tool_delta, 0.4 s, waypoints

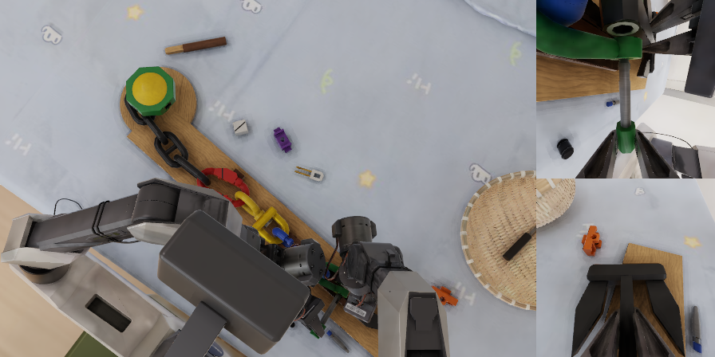R 203 1144 -18, 30 93 -22, -44 -7 -90, 14. L 89 1124 -75, 51 56 -65, 55 -79 -25, 20. Camera 1190, 0 98 18, 100 0 0

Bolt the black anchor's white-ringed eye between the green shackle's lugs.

R495504507498500499486 L491499501501501500480
